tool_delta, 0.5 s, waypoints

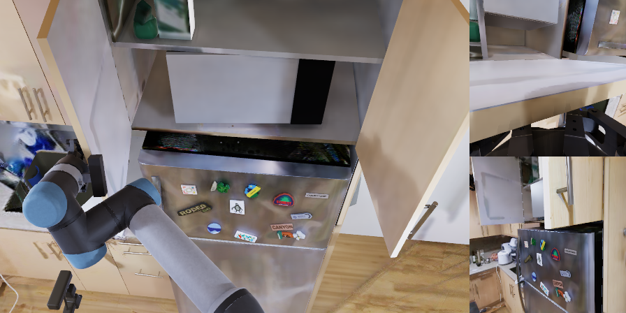R -369 825 694, -5 50 86, 3 86 -50, 32. Camera 1336, 0 77 64, 100 0 0

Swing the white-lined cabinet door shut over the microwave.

R673484532500506504499
